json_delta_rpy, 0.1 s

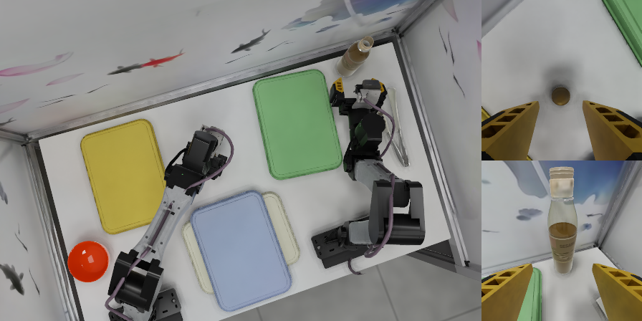R 400 -463 122, 91 -34 -25, -36 -93 -1, 83. L 359 -13 58, 27 -25 -93, -67 -74 0, 59. Camera 230 -65 1212, 7 -3 -100, -34 -94 0

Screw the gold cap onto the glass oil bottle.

{"right": {"position": {"x": 12.6, "y": -5.2, "z": -3.8}, "rotation": {"roll": -0.6, "pitch": -1.7, "yaw": 0.0}, "grip": 0.90}, "left": {"position": {"x": 0.8, "y": -0.4, "z": -8.1}, "grip": 0.62}}
